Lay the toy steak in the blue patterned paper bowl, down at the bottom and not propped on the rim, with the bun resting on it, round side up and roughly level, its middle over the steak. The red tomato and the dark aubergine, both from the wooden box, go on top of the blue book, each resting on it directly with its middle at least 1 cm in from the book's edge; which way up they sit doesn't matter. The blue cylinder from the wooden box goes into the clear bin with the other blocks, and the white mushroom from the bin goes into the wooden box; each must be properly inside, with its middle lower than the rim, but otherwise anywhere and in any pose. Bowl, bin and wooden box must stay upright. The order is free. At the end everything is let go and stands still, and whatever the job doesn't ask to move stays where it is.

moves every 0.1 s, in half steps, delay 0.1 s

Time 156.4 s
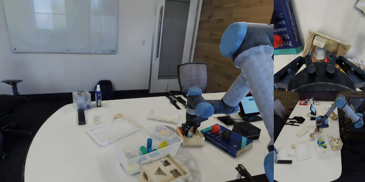C520 R594651482510599509411513456055

R494364511496500505512
R491358518492500510512
R486372527488500515525
R485392529488502515515
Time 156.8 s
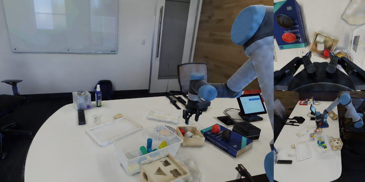C520 R592627485505600504411507455067

R491430524491502512518
R496450518495500507506
R501474509
R502484507
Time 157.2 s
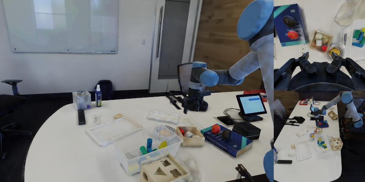C520 R590618488500600499411500455085

R503492503
R503492503
R503492503
R503494503
R501496503
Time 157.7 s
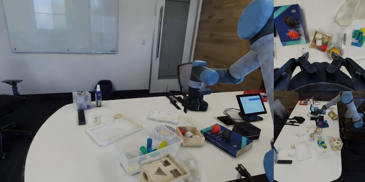C520 R590617488500600500411500455085

hold
hold
hold
hold
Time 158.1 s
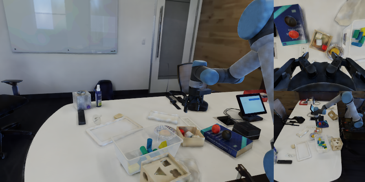C520 R590617488500600500410500455085

hold
hold
hold
hold
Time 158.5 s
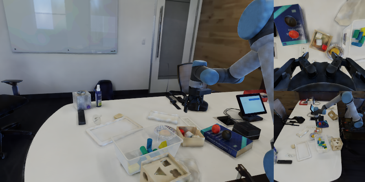C520 R590617488500600500410500455085

hold
hold
hold
hold
